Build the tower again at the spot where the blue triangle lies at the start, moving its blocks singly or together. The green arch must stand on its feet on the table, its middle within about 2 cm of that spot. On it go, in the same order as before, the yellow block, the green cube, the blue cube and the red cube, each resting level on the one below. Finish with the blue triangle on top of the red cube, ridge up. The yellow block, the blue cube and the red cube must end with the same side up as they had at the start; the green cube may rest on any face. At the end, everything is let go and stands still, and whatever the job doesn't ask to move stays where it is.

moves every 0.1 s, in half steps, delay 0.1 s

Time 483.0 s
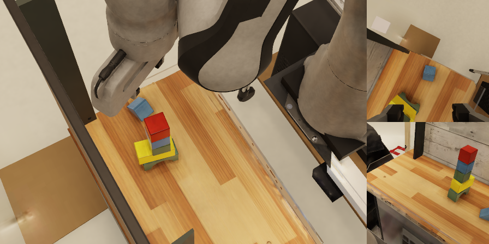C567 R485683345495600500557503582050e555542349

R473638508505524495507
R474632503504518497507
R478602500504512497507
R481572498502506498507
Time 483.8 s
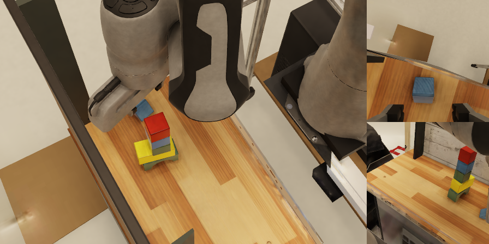C567 R483703347498600502567500574050e524552345

R491520494500502500507
R495520495500500500507
R497516496500500500507
R498510500500500500507
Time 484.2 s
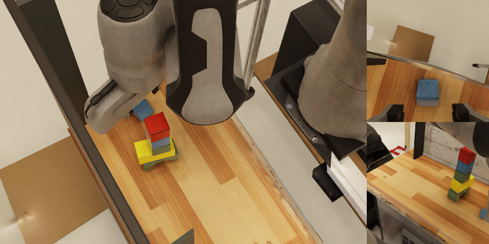C567 R481705346497600502568500573050e522554345

R498502500500500500507
R498496502500500500507
R500492502500500500507
R502492502500500500507
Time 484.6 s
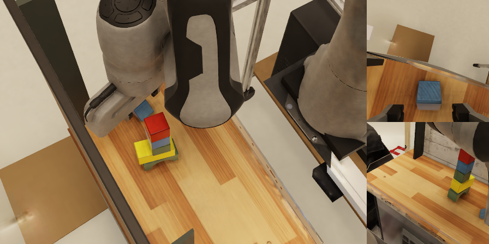C567 R481707346498600503568500573050e520555345

R502492502500500500507
R502492502500500500507
R502492502500500500507
R502492502500500500507
R502492502500500500507
R502504502500498500507
R501518504500498500507
R501528504500498500507
R501538504500498500507
R500540502500496500507
R500540500500496498507
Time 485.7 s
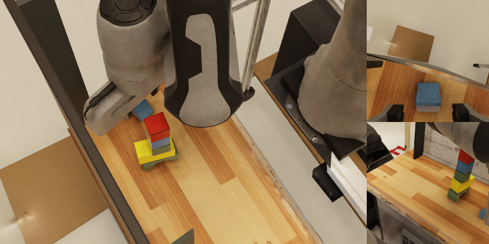C567 R481707347497600503569500573050e519556345

R498534498500496498507
R494528499500496500507
R494524499500496500495
R494522499498496500495
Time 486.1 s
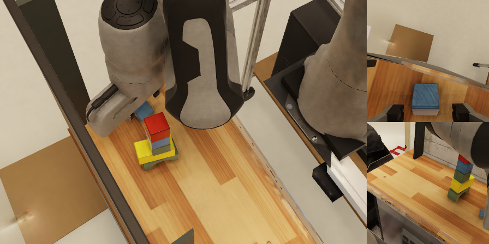C567 R482709347498600503569500573050e517557345

R496522499500496500495
R496520499500496500494
R498518498500496500494
R498510498500498500495
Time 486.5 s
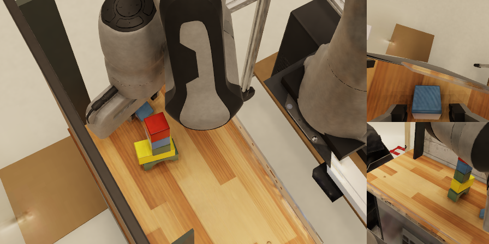C567 R481711347498600502568500573041e515559345

R498504498500498500494
R498496500500498500494
R500494500500498500495
R500492502500500500494
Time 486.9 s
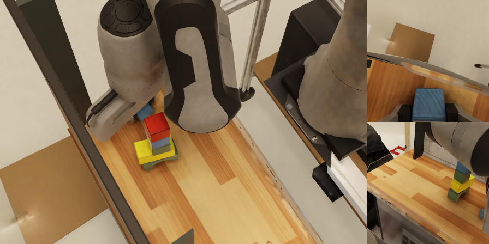C567 R481713347498600502568500574031e513560345

R502492502500500500494
R502492502500500500495
R502492502500500500495
R502492502500500500507
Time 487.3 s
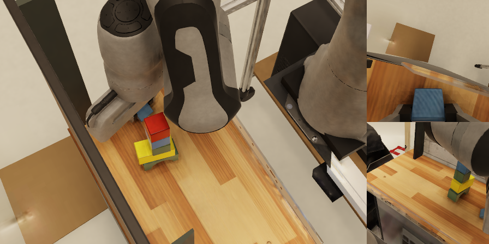C567 R481713347498600502567500574030e513560345

R502492502
R502492502
R502494502
R504494499
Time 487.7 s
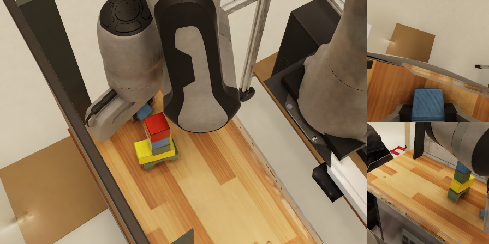C567 R480713347497600502567500574030e513560345

R506496499
R506498499
R506498499
hold
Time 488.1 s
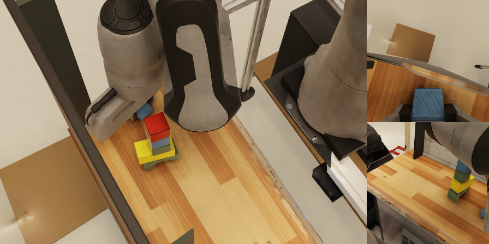C567 R481712347497600502567500574030e514560345

hold
hold
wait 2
R504476499
R510452500
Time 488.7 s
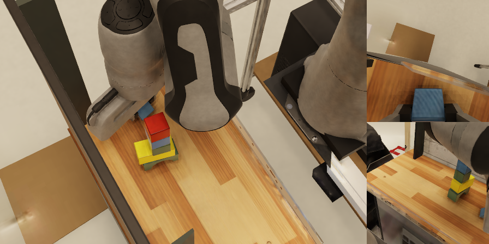C567 R481712347498600502567500574030e515559345

R512420498500496502500
R509396496500494502500
R509382494500490502500
R509376492498486502500
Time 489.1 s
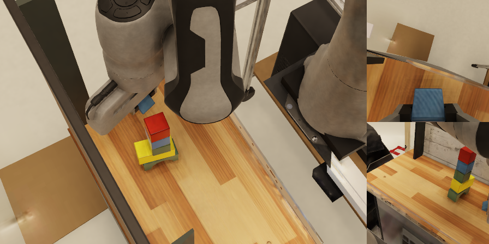C567 R482703347499600502566499575030e525552346

R510374488499478504500
R511376485499472504500
R514376479499462504500
R517376474499452504500
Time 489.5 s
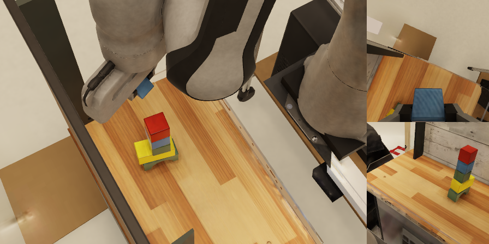C567 R482686345499600502557499582030e548543348

R519388465497442505500
R521398461497436505500
R522422457497432505500
R520440457499432504500
